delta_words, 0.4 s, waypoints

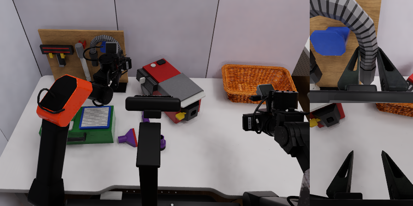R 306 649 578, -11 58 81, 99 0 14, 43. L -149 648 927, 3 -2 100, 100 1 -3, 23. Camera 859, 0 71 70, 100 0 0

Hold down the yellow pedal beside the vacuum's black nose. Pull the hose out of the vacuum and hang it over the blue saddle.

R right 1 up 1 open 1 L right 1 down 22 away 24 tipaway 0 close 13
